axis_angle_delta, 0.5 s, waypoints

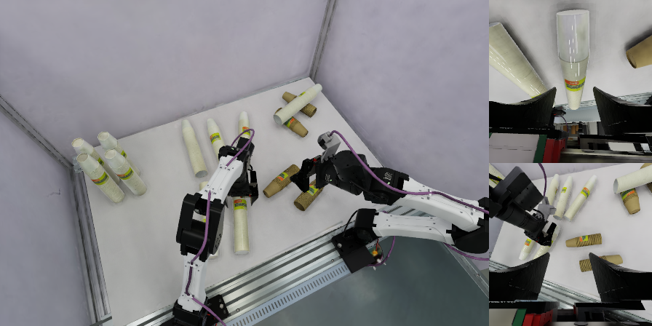R 219 -166 221, 84 29 -45, 18 -94 -28, 84. L 275 31 63, 1 -1 -100, -35 -93 1, 80. Camera -98 181 1002, 47 -22 -86, -43 -90 0

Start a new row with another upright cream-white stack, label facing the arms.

right position: 0.0 0.0 0.0; rotation: -0.09 -0.65 0.75 0.7; gripper: 8.5
left position: -1.7 0.7 -4.6; rotation: 0.65 0.72 -0.22 3.8; gripper: 6.6
